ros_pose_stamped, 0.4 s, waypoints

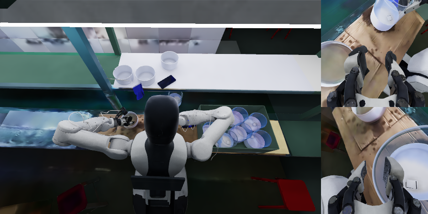R 309 13 192, 13 79 -60, 79 -45 -41, 33. L 284 253 256, 37 -74 -56, -75 -59 29, 33. Camera -184 -25 1356, 49 3 -87, 3 -100 -1
right_pose: {position: {x: 0.3086, y: 0.0128, z: 0.1919}, orientation: {x: -0.812, y: -0.374, z: -0.252, w: 0.370}}
right_gripper: {position: 0.0332}
left_pose: {position: {x: 0.2840, y: 0.2525, z: 0.2565}, orientation: {x: 0.821, y: -0.323, z: 0.349, w: 0.315}}
left_gripper: {position: 0.0333}

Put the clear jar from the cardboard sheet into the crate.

right_pose: {position: {x: 0.3078, y: 0.0126, z: 0.1916}, orientation: {x: -0.811, y: -0.375, z: -0.255, w: 0.368}}
right_gripper: {position: 0.0000}
left_pose: {position: {x: 0.2838, y: 0.2524, z: 0.2563}, orientation: {x: 0.821, y: -0.323, z: 0.348, w: 0.316}}
left_gripper: {position: 0.0336}
